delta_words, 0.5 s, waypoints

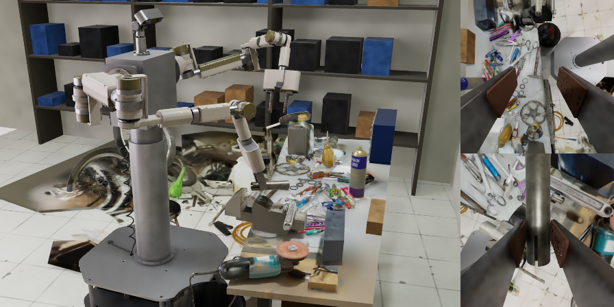R 111 672 1526, 32 95 7, 22 0 -98, 30. L 200 510 1934, -13 91 -40, -94 1 34, 52. Camera 867, 0 34 94, 100 0 0

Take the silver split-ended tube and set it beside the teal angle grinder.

R left 59 down 62 near 98 cw 23 tipright 3 close 30 L right 6 down 7 near 1 tipaway 1 close 1
